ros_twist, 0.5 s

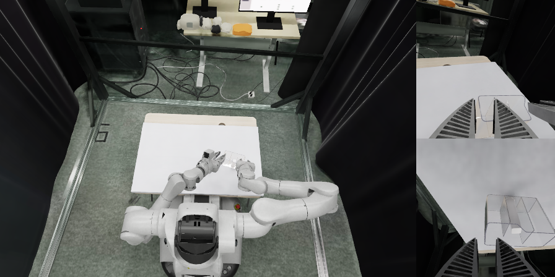R 458 -244 124, 66 -11 -74, 17 99 1, 29. L 483 -109 153, 69 -49 -53, -45 -87 21, 29. Camera -199 -25 1470, 51 0 -86, 3 -100 2

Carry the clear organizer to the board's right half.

right_twist: {linear: {x: -0.020, y: 0.002, z: 0.000}, angular: {x: 0.00, y: 0.01, z: 0.00}}
right_gripper: {position: 0.030}
left_twist: {linear: {x: -0.012, y: 0.009, z: 0.004}, angular: {x: 0.00, y: 0.00, z: 0.00}}
left_gripper: {position: 0.030}
